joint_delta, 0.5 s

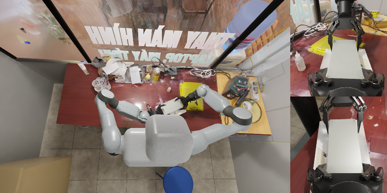R joints 39 20 -107 92 31 21 -60, 329 -274 134, -23 52 -82, 92 40 0, 88. L joints -10 -69 99 -113 -69 -4 -39, 292 -185 148, 35 -80 -49, -91 -40 0, 89. Camera 31 47 1413, 29 -2 -96, -1 -100 1

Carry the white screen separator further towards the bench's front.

R502500502501502497498472 L499502499499499498503471
